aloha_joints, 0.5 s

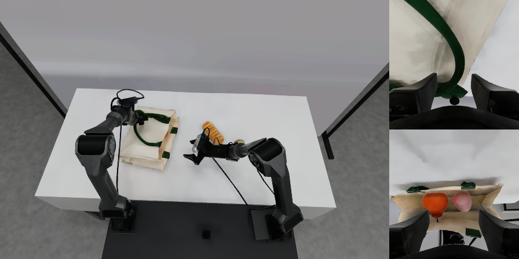R joints 29 126 -54 -51 -43 22, 315 65 101, 27 82 -50, -95 32 1, 71. L joints 1 107 -66 8 27 -9, 430 333 144, 43 5 -90, -10 100 0, 49. Camera -178 20 1087, 52 2 -85, 6 -100 1
[0.021, 1.869, -1.147, 0.134, 0.474, -0.162, 0.50, 0.514, 2.203, -0.942, -0.883, -0.756, 0.383, 0.72]

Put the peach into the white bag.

[0.019, 1.810, -1.141, 0.122, 0.532, -0.150, 0.50, 0.514, 2.203, -0.942, -0.883, -0.756, 0.383, 0.72]
